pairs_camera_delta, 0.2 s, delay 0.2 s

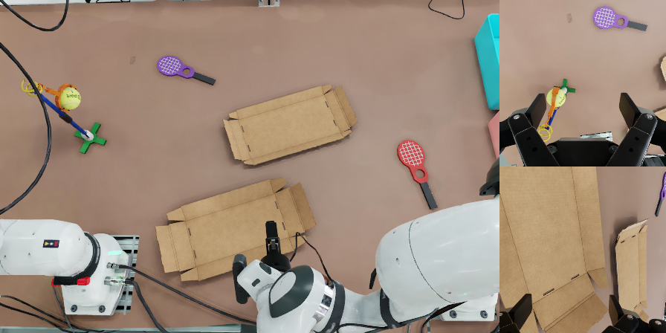R 59 186 901, -1 -42 91, -9 -90 -42, 88. L -419 -397 783, 2 27 96, 98 20 -7, 88. Camera 1036, -4 -33 -94

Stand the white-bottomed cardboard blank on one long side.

R: position x=+12 y=+89 z=-3 rotation rx=+0.3 ry=-5.3 rz=-12.3 grip=+1
